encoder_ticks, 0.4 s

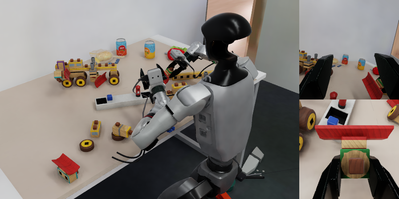R joints -64 -51 42 44 26 -5 71, 389 -128 89, 30 73 -62, 95 -17 26, 31. L joints -28 52 -51 -34 -38 -26 41, 301 57 212, 85 -34 40, -44 -88 19, 58. Camera -525 738 754, 65 -54 -54, -64 -77 -1
1318,1473,2520,2550,2339,1989,2856,31,1729,2639,1470,1662,1618,1758,2511,58

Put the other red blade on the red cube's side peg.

1329,1407,2575,2525,2334,2201,2898,17,1718,2657,1483,1647,1598,1779,2517,59
